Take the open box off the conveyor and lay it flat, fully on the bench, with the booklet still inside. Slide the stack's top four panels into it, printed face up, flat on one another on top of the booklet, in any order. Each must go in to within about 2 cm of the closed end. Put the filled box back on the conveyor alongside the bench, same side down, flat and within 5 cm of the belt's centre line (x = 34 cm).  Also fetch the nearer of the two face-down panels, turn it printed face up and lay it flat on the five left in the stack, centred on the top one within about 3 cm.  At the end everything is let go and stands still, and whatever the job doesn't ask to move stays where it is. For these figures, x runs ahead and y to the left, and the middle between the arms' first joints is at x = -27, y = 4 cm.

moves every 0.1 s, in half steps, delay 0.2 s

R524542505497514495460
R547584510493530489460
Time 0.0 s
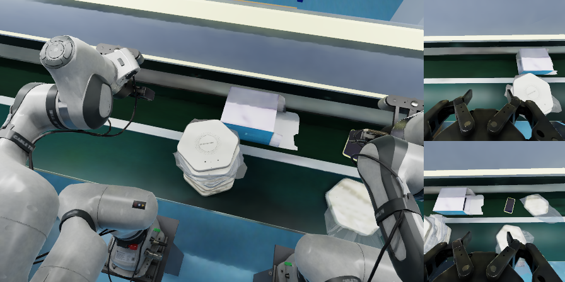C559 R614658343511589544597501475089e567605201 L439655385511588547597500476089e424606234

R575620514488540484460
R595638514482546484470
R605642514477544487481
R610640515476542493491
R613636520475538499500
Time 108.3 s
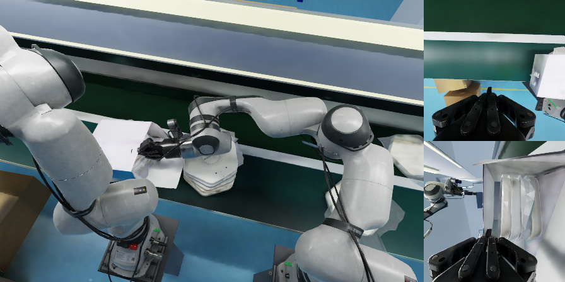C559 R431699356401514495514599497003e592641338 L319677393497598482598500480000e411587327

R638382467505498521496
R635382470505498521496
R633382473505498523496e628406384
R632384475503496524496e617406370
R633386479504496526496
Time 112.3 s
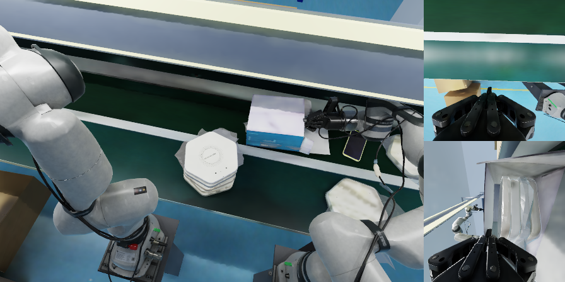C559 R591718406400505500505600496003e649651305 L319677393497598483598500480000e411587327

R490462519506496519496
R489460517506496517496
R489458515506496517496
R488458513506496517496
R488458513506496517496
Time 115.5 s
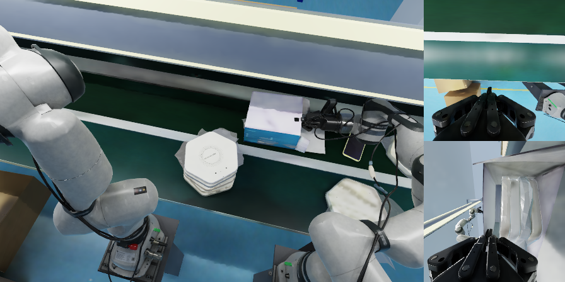C559 R589720409400497505497600501015e649657305 L319677393497598483598500480000e411587327

R500530500496498493500
R500530500496498493500
R500530500496498493500
R500530500496498493500
R500528502496498493500
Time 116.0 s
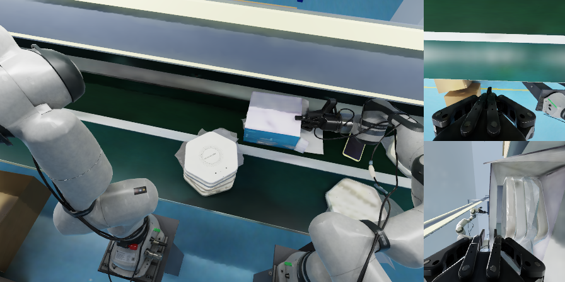C559 R589720409400497506497600501028e648657306 L319677393497598483598500480000e411587327

R498520502499498494500
R500518502499498494500
R504518499
R535516492496510493500
R564514486495520489500
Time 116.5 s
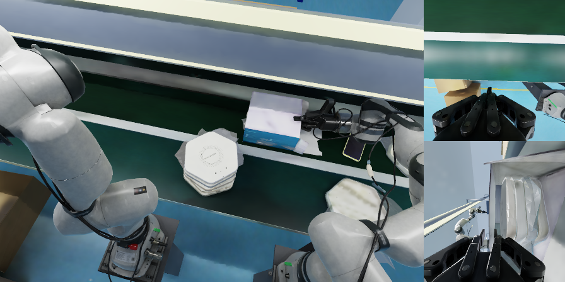C559 R588722410400499504499600501027e648657305 L319677393497598483598500480000e411587327

R587510479495528487500
R597500468497530484500
R608498443494536483500
R613496426494540481500
R607500399488540474500e519352383
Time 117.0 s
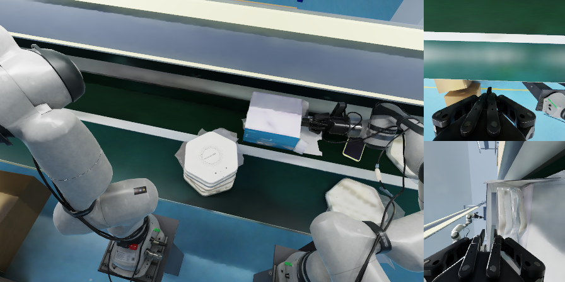C559 R604725409402505519505600499027e652653297 L319677393497598483598500480000e411587327

R600504378483540469500e499330384
R587510366477536460500
R578512362474532455500
R571512366471528453472
R568514370469526452472
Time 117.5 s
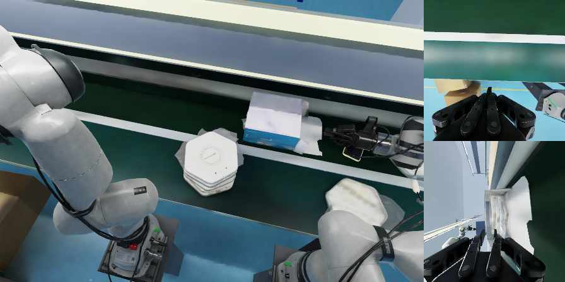C559 R627726394411522541518598488027e655635280 L319677393497598483598500480000e411587327

R567518377469526452476
R566520383469526452487
R565522385467526452500
R563524388467526452500
R556526393468524456500
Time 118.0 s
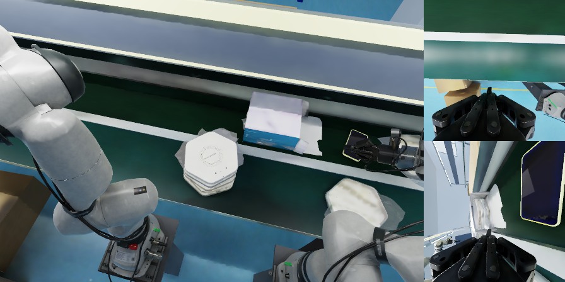C559 R643728377428551547541586469000e646613271 L319677393497598483598500480000e411587327

R551528397469524460500
R541536407470522466500
R534544415473520471500e441448513
R525548427476516477500
R519548436479514480500
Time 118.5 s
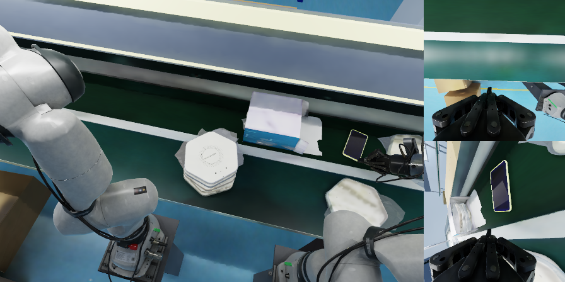C559 R655733364449573545555568452000e636601270 L319677393497598483598500480000e411587327

R512540450484512485500
R508532455487510487500
R504522462490508490500
R499514466490506494500
R495508468491506496500
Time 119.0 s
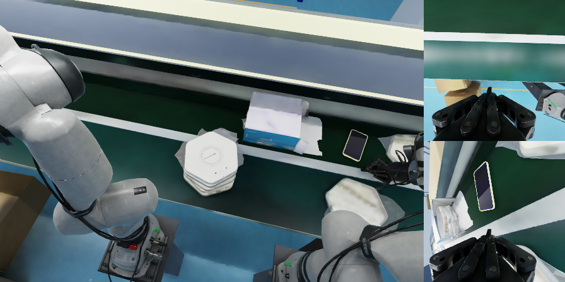C559 R659740359457580543558560445000e634599272 L319677393497598483598500480000e411587327

R494508471491504496500
R494506471493504495500
R494506471493504495500
R494504475493504497500
R496502480495502497500
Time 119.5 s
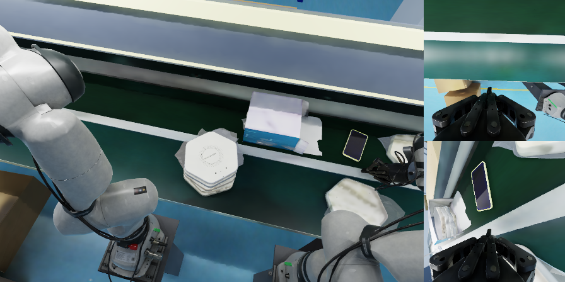C559 R659741357458581542558559444000e634599272 L319677393497598483598500480000e411587327

R498500490
hold
hold
R501500504
R501502504
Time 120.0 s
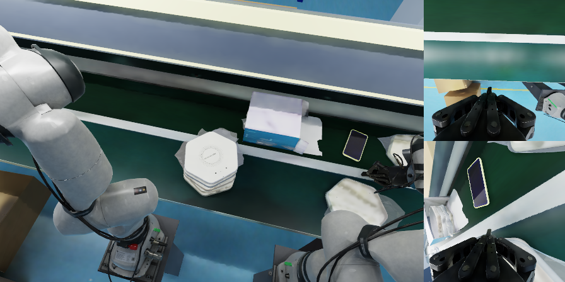C559 R658741354460583540558556442000e632597272 L319677393497598483598500480000e411587327

R501502504
R501502504
R501502504
R501502504
R501502504
R501502504
R499516504
R499532504
R499538504
R499540504
R501532504
R503524503
R500514490
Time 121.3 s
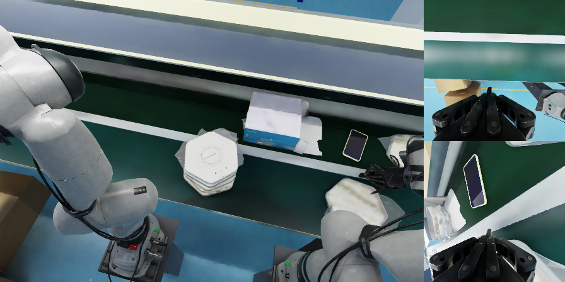C559 R657745354460583540557556440000e634599272 L319677393497598483598500480000e411587327

R494506475
R489500459
R482494447
R478492439
R476486436
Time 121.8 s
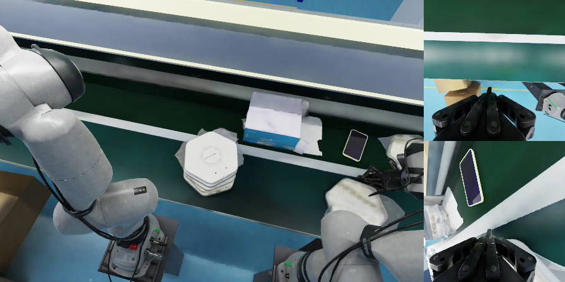C559 R656748351459582540557557440000e635600271 L319677393497598483598500480000e411587327

R471484435
R467484436
R467486434
R467486434
R467488434
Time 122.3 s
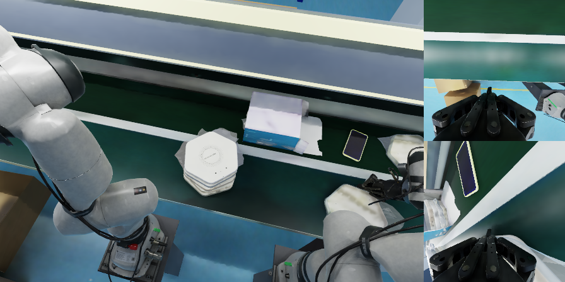C559 R653747341459582540557557441000e632597268 L319677393497598483598500480000e411587327

R465488434
R465488436
R465488436
R473488453
R480486467
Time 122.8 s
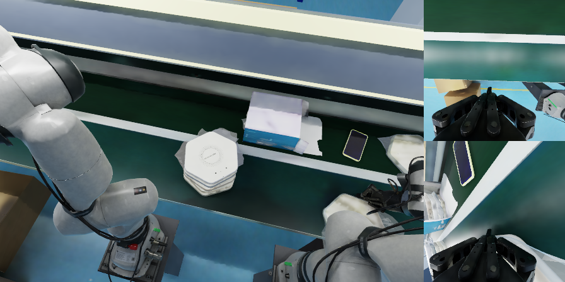C559 R648748331460582540557557440000e628593265 L319677393497598483598500480000e411587327

R489440478504498501500
R493396479509500504500
R496364454517502511500
R500352426522506516500
R497368392529510518500
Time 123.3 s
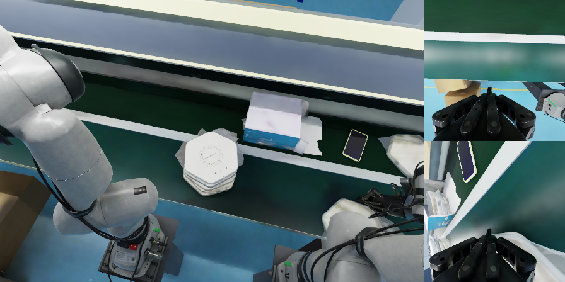C559 R647739328457579544554561442000e620589263 L319677393497598483598500480000e411587327

R493386375534512523500
R489416365539516526500
R486438364543518527500
R483464360545518527540
R483480360547518526540
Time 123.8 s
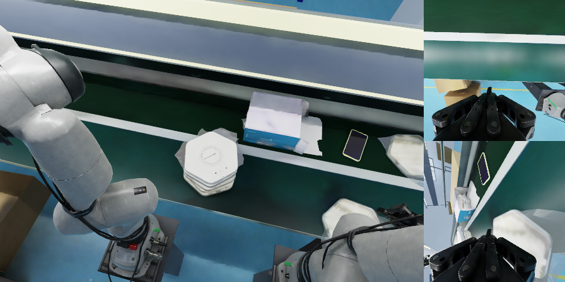C559 R648719306453563561538578450000e608583257 L319677393497598483598500480000e411587327

R484504364549518526540e586558379
R487522366549518526536e599580363
R486548372551518526526
R485566376551518526517
R484582399550516524507
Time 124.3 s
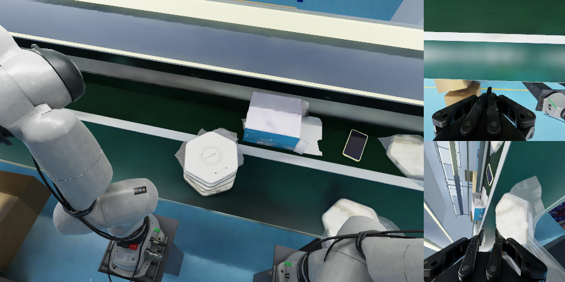C559 R644720279456540581519592465043e616591240 L319677393497598483598500480000e411587327

R483592416547514520500
R486592444544508515500
R488588464539504512500
R492576481535502509500
R493564489530500506500e544624447
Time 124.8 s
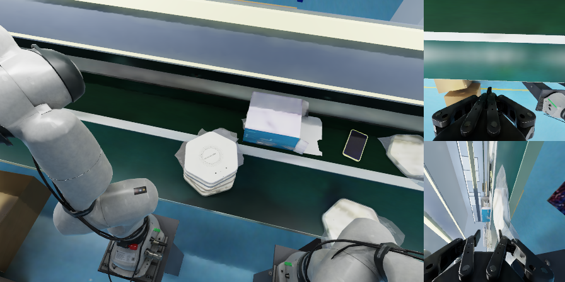C559 R640736264463516592503599484050e630612218 L319677393497598483598500480000e411587327

R496546493528498504500e533600464
R496532491523498501500
R498516490516498500500
R498502490514496499500
R498492490512496497500
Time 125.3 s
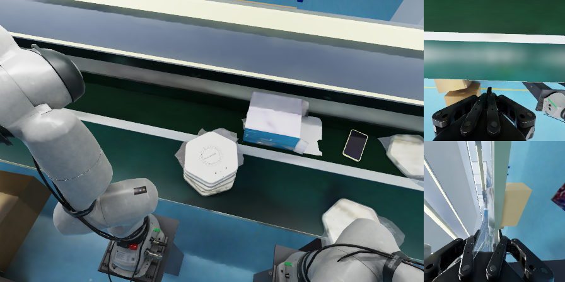C559 R640747264464504593499600495050e636628210 L319677393497598483598500480000e411587327

R498488490509496496500
R496488491509496496500
R492488493509496496500
R493492495508496498500
R495496497
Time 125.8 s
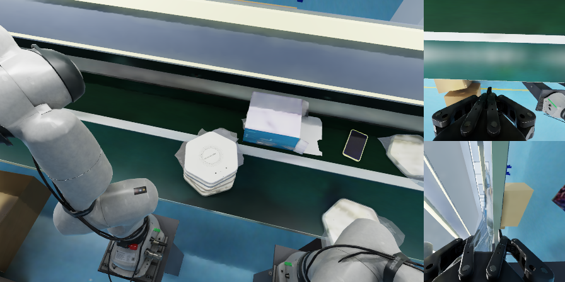C559 R640747263464502593499600498050e637631209 L319677393497598483598500480000e411587327

hold
hold
hold
hold
hold
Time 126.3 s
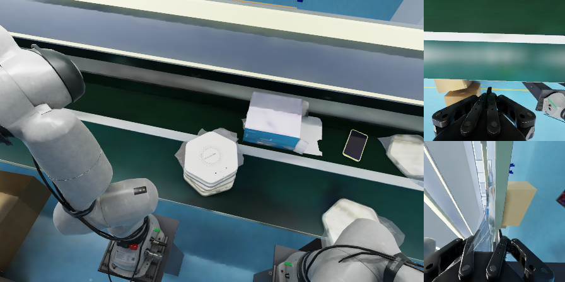C559 R639747263463500593500600500050e637632209 L319677393497598483598500480000e411587327

hold
R492500526
R483502555
R478502577
R477506591
R484506584496504499500
R487504570493506497500
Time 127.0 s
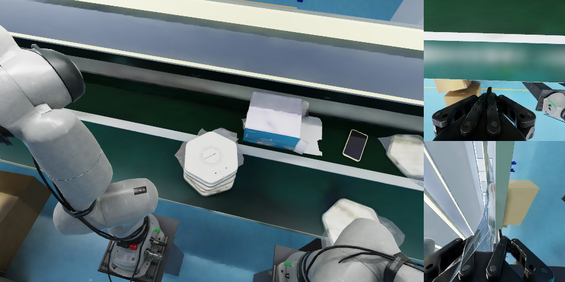C559 R636747269461498592499600502050e638632210 L319677393497598483598500480000e411587327

R496502546493508497500
R502500528493508497500
R506498517493508497500
R509496512493508497500
R509496512493508497460
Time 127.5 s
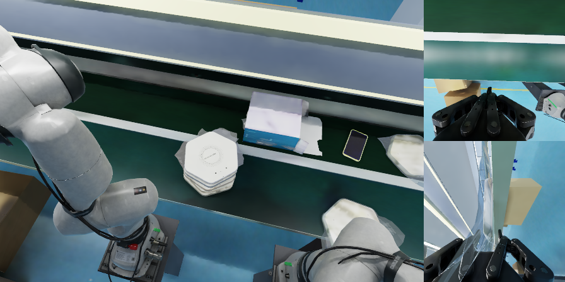C559 R633747276460497592499600503050e640632212 L319677393497598483598500480000e411587327

R509496512493508497460
R507494511495506497460
R504494507496504499464
R503494503498502498474
R502496502500502500479
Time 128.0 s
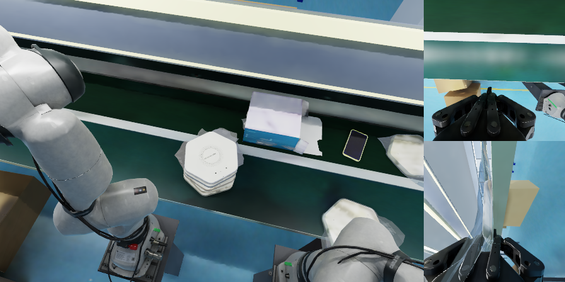C559 R634747278462500593500600500021e639630212 L319677393497598483598500480000e411587327

R502498502500502500479
R502500502502502502479
hold
hold
hold
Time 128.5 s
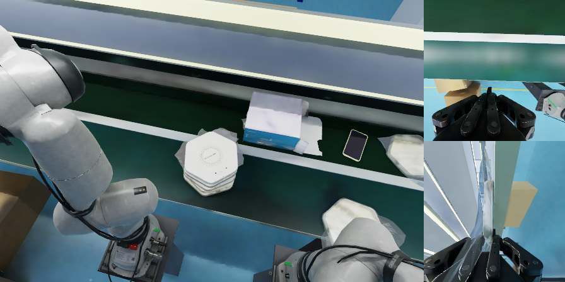C559 R634747278463501593501600499021e638628212 L319677393497598483598500480000e411587327

hold
R505450503498498502490
R510400506497496503490
R525356513489494507490
R537328518479490509490
R556324531466486512490
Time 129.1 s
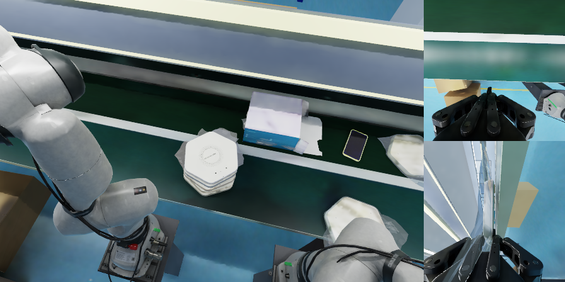C559 R637740279463500593499600499021e636622216 L319677393497598483598500480000e411587327

R564332541454482514490
R574352557443478519490
R581368568435476523490
R584390576429478524490
R586406575428480524490
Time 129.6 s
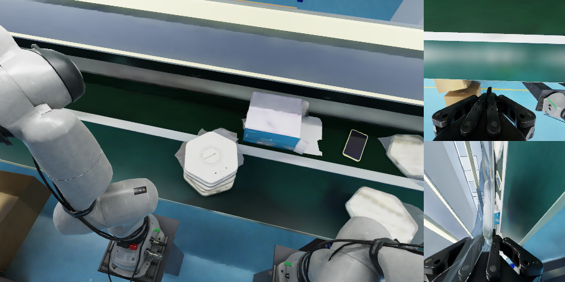C559 R652714286454520587491596473021e626598233 L319677393497598483598500480000e411587327

R585424569426484525490
R586438563426488525490
R573452553423492523490
R566460549421494522490e507498558
R553466546421498522490
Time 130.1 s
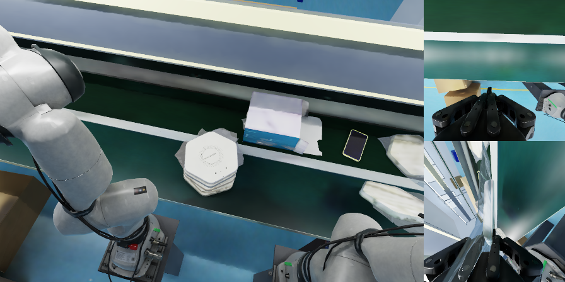C559 R667699302441547566481572433021e618588252 L319677393497598483598500480000e411587327

R543468546420500520490
R524468544420504520490
R511470543420508520490
R489472543421512522490
R471476543423516523490
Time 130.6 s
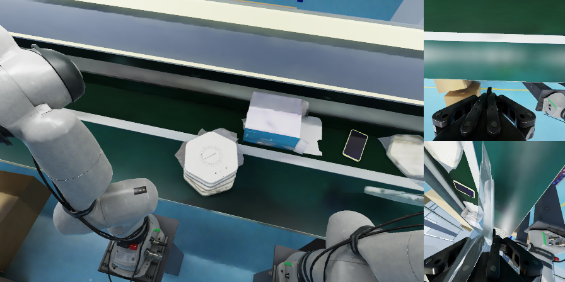C559 R672694312434564540473529408021e618587261 L319677393497598483598500480000e411587327

R444484545424518525490
R424490544424520529490
R399500543428520534490
R378510541431522538490
R361520539438520542490
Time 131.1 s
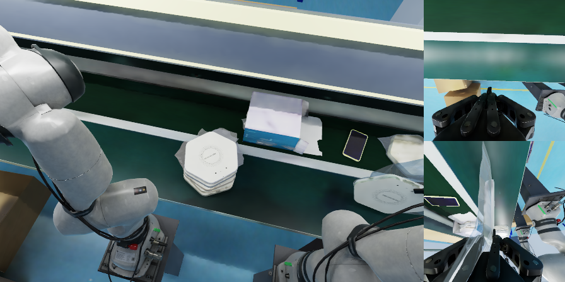C559 R661692323426565519460481410021e618587267 L319677393497598483598500480000e411587327

R351526539442522546490
R346526542449522548490
R344526543451522548490
R344524545455520547490e511514539
R344522545459518546490e511514541
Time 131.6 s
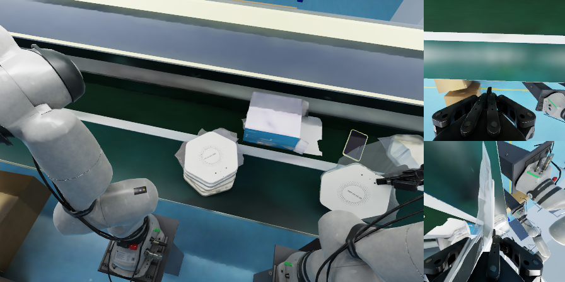C559 R633698331413548510460441430021e618588273 L319677393497598483598500480000e411587327

R344522547462516543490
R346522546464516539490
R348522546465516534490
R349520548466514532490
R347516550467514528490
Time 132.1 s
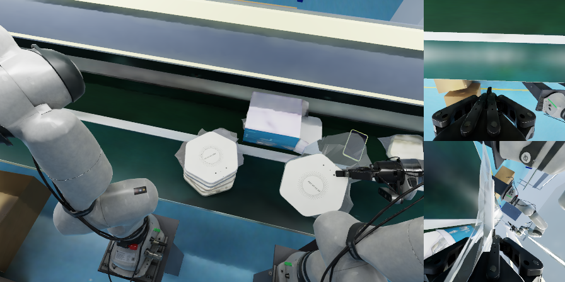C559 R603702339404524511473418449021e620590279 L319677393497598483598500480000e411587327

R346512553469512525490
R346506555467512520490
R344500555469512515490e454492543
R345496557470512511490e439484538
R347492557471512506490
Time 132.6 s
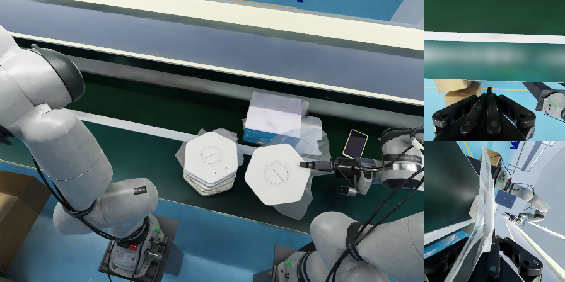C559 R573704350402510518484407467021e617591285 L319677393497598483598500480000e411587327

R347488557471510500490
R348484554472510496490
R359484550474510492490
R369484545477510489490
R388490539481508488490
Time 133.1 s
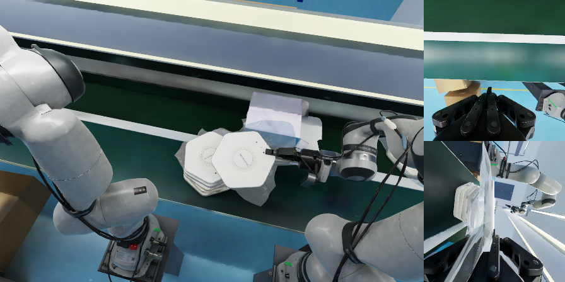C559 R544703362404509525487402485021e607589292 L319677393497598483598500480000e411587327

R401496534483506489490
R419502530486504491490
R430504528489504494490
R446504524493502495490
R457500526495502497490
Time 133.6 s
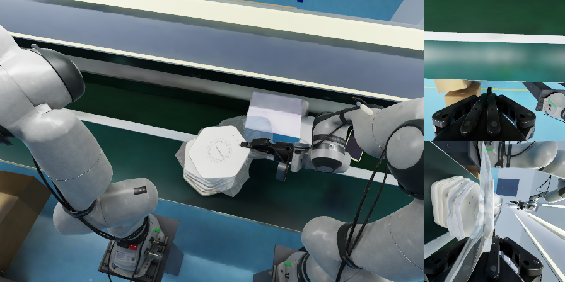C559 R525704367406517528481402495021e596586293 L319677393497598483598500480000e411587327

R470496523
R480492523
R486492520
R488492519
R487492517
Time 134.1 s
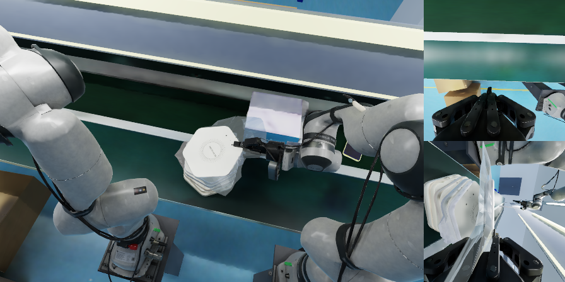C559 R521705368406520529478402497021e594586293 L319677393497598483598500480000e411587327

R487490517
R489492515
R492496510
R497500505
hold
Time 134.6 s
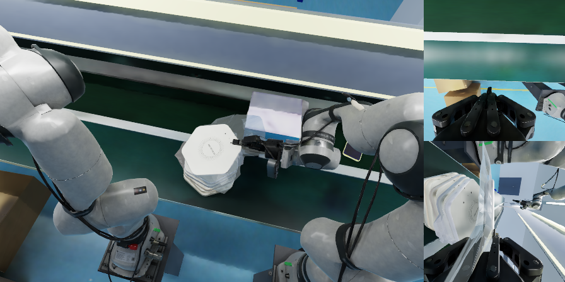C559 R519704370406520529479402497021e594586294 L319677393497598483598500480000e411587327

R502502502
R504502501
hold
hold
hold
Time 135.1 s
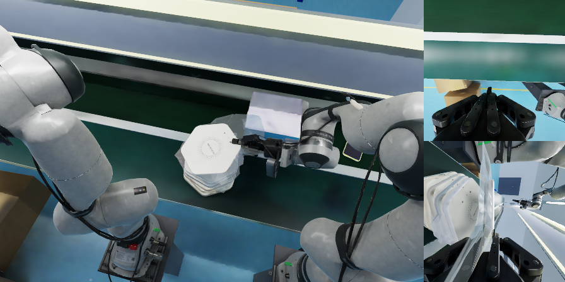C559 R519704371406519529479402498021e594586294 L319677393497598483598500480000e411587327

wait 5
R502518500503500485490
R503536503508500470490
R503550503509500457490
R501552504512498450490
R500554502513498446490
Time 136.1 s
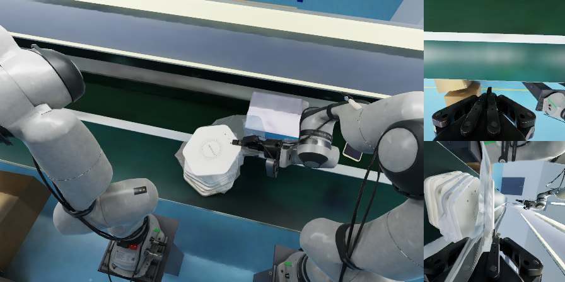C559 R520709371408527529470405497021e592586294 L319677393497598483598500480000e411587327

R508568498513498440490
R510560490510498451476
R515546482506496464475
R520530481505498474520
R524518480503498479519
